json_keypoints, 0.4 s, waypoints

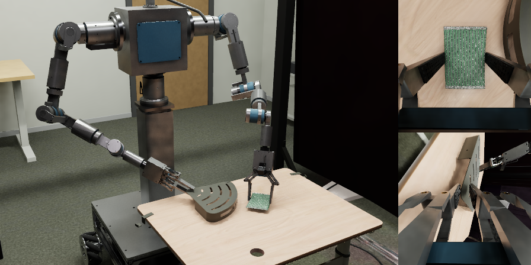R 381 -5 50, 65 65 -39, 28 28 92, 20. L 552 235 14, 26 -25 -93, -71 -70 -1, 82. Camera 1914 -770 933, -83 44 -34, 47 88 0
{"right": {"points": [302.7, -82.7, 96.5, 375.5, -10.5, 31.0, 386.7, 0.6, 68.1]}, "left": {"points": [520.4, 265.4, 125.6, 515.7, 199.3, 13.3, 588.6, 271.2, 14.6]}}

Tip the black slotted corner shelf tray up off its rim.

{"right": {"points": [319.5, -68.3, 161.2, 395.8, 6.1, 105.2, 401.4, 11.6, 123.6]}, "left": {"points": [520.1, 266.6, 124.7, 511.0, 196.3, 12.6, 592.0, 275.6, 13.6]}}
